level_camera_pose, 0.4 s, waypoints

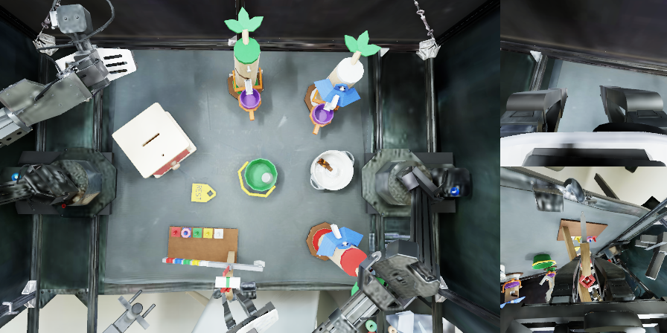R -27 705 -282, -46 77 44, -87 -30 -40, 17. L -309 648 295, -12 77 63, 98 1 18, 34. Camera 852, 3 100 6, 100 -3 0
R493676179454577544413470460017 L423662324488577563598501518034

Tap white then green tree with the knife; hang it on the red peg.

R494677178453578542414471459002 L423662324487577562598502518034
